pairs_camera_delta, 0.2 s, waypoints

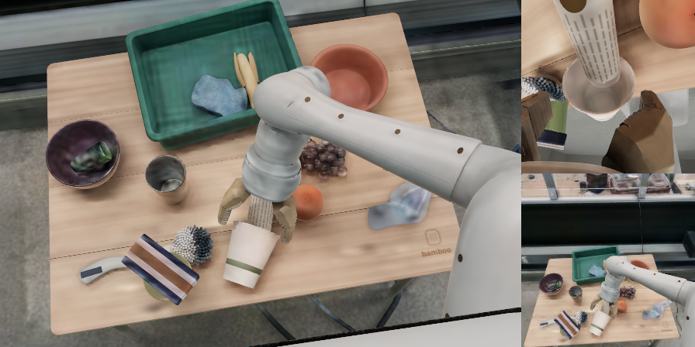R 5 103 1036, -25 75 62, 94 33 -2, 124. Camera 1082, 0 -36 -93

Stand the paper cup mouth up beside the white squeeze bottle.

position x=-3 y=+6 z=+15 rotation rx=+0.1 ry=+0.4 rz=-0.2 grip=+1
